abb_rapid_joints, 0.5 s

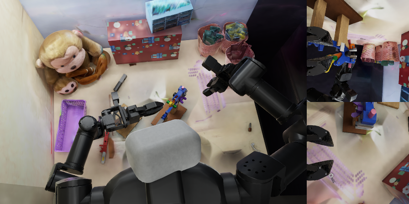R joints -51 -57 56 -103 -38 66 33, 476 -272 127, 20 28 -94, 78 -63 -2, 35. L joints -15 25 -24 -79 108 57 -4, 405 -42 150, 25 -96 -16, 10 -13 99, 26. Camera 6 15 1266, 35 -2 -93, -10 -99 -2
T_ROB_R: MoveAbsJ [-50.9,-57.3,55.9,-103.3,-38.5,65.8,33.3], vmax, fine, tool0;
T_ROB_R: g_MoveTo 35.2;
T_ROB_L: MoveAbsJ [-14.8,24.7,-23.9,-78.8,108.3,57.5,-4.0], vmax, fine, tool0;
T_ROB_L: g_MoveTo 25.7;

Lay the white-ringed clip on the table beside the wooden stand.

T_ROB_R: MoveAbsJ [-56.1,-50.3,63.6,-90.8,-27.8,65.8,37.3], vmax, fine, tool0;
T_ROB_R: g_MoveTo 36.4;
T_ROB_L: g_MoveTo 26.6;
